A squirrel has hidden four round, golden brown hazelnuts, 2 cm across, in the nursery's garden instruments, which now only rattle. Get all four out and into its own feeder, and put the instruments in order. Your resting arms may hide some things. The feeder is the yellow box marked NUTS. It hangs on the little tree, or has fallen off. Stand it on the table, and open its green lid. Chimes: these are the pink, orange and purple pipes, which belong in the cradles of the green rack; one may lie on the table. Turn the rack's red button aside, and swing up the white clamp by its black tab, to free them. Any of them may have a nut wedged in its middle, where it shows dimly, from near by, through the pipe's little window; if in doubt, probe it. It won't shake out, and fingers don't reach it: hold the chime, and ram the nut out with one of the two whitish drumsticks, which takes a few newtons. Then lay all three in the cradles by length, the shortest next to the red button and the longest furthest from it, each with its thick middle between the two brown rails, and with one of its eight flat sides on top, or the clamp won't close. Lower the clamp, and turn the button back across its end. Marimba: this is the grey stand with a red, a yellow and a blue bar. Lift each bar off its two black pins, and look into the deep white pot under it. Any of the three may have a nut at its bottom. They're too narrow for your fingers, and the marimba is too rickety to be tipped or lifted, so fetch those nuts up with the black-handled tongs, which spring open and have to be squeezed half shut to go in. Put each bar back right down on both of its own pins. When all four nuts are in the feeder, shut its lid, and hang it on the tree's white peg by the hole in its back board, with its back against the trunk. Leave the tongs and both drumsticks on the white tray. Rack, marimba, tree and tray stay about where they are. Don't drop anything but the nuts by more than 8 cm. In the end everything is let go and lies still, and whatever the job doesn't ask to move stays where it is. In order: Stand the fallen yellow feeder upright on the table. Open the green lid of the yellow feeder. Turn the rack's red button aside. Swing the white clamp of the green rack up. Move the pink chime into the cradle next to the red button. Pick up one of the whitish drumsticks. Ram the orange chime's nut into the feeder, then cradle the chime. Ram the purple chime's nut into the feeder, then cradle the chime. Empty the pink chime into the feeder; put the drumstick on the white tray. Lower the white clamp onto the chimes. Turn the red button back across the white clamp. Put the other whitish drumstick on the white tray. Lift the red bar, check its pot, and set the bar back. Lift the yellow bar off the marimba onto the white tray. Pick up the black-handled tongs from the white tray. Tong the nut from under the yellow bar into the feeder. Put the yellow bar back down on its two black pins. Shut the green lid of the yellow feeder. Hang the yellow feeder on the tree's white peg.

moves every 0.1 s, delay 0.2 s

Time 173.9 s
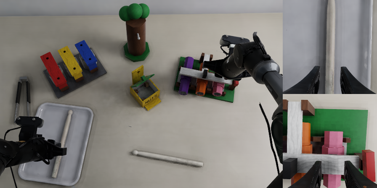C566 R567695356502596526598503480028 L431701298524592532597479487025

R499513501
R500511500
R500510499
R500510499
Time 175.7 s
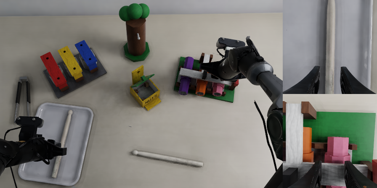C566 R567699356503596527598503480028 L431701298524592532597479487025

R523468488501497499500
R522476491501497500500
R517484492
R514490491500498500500
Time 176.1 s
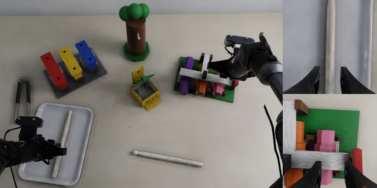C566 R573690354503596527598502482028 L431701298524592532597479487025

R511493491
R509493492
R508493492500499500500
R508493492
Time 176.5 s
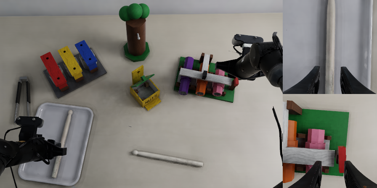C566 R577688352503596527599501484028 L431701298524592532597479487025

R508494492500498500500
R507494494
R504495495
R502496496
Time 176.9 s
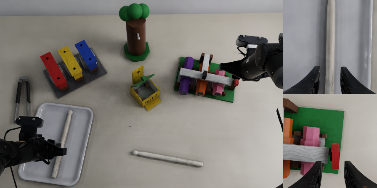C566 R579688351503596527599501486028 L431701298524592532597479487025

R501496496
R501496496
R501496496
R500497497
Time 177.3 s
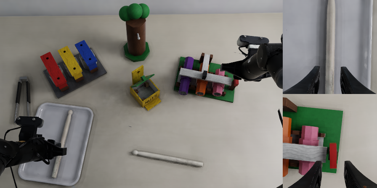C566 R579687351503596527599501486028 L431701298524592532597479487025

hold
hold
hold
hold
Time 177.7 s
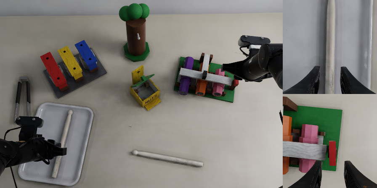C566 R579686350502596527599501486028 L431701298524592532597479487025

hold
R500510503
R501517505
R501517506
R501519508500499500500
R500518508
R500517508
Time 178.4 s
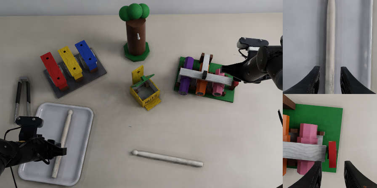C566 R579691350502596527599501486028 L431701298524592532597479487025

R500516507
R501512506
R501511506
R501511506
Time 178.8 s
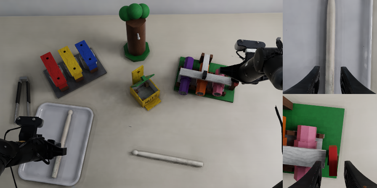C566 R579694352502596526599501487028 L431701298524592532597479487025

R500512506501499500500
R500513505
R500510504
R501507504
